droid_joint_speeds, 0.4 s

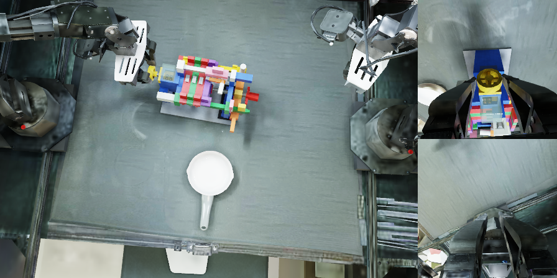R joints -24 -35 27 1 91 3, 71 -288 266, 5 12 -99, 90 -43 -1, 16. L joints 22 -10 32 -7 56 -148, 98 156 133, -4 -21 -98, 99 -11 -1, 36. Camera -272 -11 1031, 23 1 -97, 7 -100 0

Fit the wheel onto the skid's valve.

[0.00, 0.00, 0.00, 0.00, 0.00, 0.00, 0.75, -0.01, 0.03, -0.04, 0.00, 0.00, -0.01, 1.00]
